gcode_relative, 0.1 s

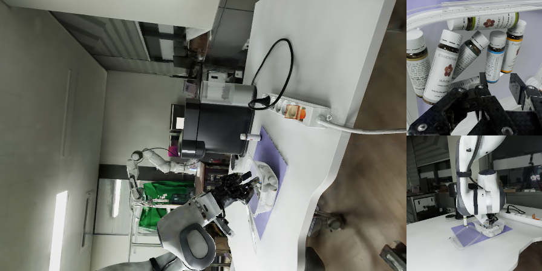R 624 -30 57, 45 -31 -84, 89 11 44, 34. Camera 26 -475 310, 89 45 -10, -6 -11 -99

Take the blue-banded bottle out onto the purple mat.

G91 G1 X1.7 Y-0.3 Z-1.5 A0.0 B0.0 C0.0 S34.0
